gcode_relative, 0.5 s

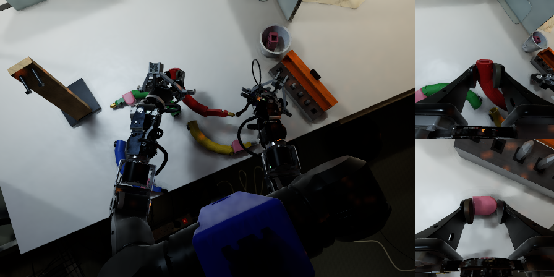R 264 -279 16, 28 -38 -88, -81 -59 0, 44. L 416 -28 127, 60 -56 -57, -52 -81 25, 30. Camera 93 12 919, 14 -6 -99, -41 -91 0

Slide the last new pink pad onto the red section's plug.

T1 G91 G1 X0.3 Y0.7 Z9.8 A0.1 B0.1 C0.3 S0.0
T2 G91 G1 X0.0 Y0.0 Z0.0 A0.0 B0.0 C0.0 S0.0
